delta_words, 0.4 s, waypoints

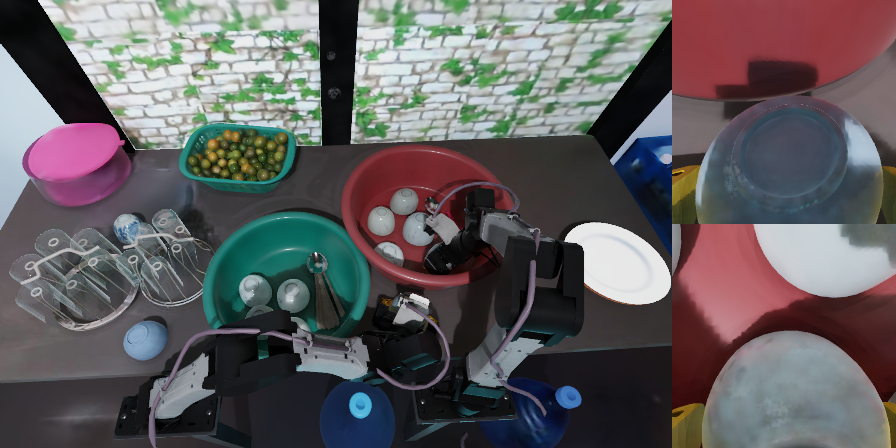R 264 831 465, -22 95 23, 77 3 64, 85. L 161 841 325, 35 48 80, 91 2 -41, 86. Camera 865, -1 82 57, 100 1 0

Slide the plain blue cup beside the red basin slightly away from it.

R right 1 up 20 away 7 tipaway 1 close 2 L up 1 near 1 tipaway 0 close 41
